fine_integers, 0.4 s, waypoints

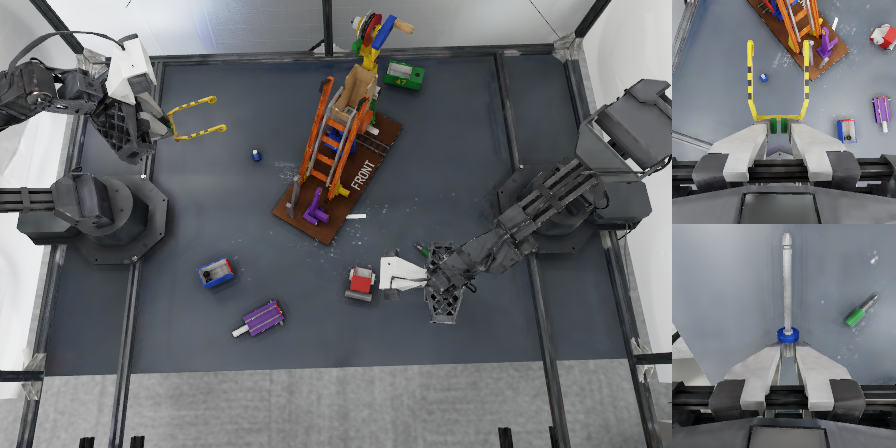R -170 -210 53, 2 -3 -100, 100 -7 2, 9. L 68 277 299, 17 -47 -86, -94 -33 0, 18. Camera -319 -13 968, 30 1 -95, -2 -100 -1
-17021,-20958,5282,22733,21178,-100,922,6760,27679,29872,22630,-16029,6143,1775

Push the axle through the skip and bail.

-22160,-21818,5643,22267,22173,-34,0,6716,27668,29930,22629,-16064,6095,0
